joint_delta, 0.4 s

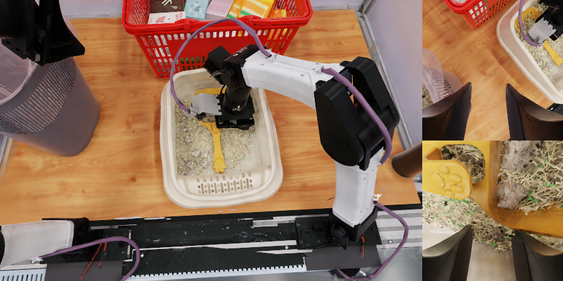R joints 37 119 86 -57 -4 -57, 309 -101 25, -4 7 -100, 100 6 -3, 41. L joints -3 80 112 -76 28 24, 294 219 380, 59 -50 -63, -64 -77 1, 42. Camera -34 5 717, 38 -2 -92, -5 -100 0

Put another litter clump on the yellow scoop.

R500504500509500499495 L500500500500500500501
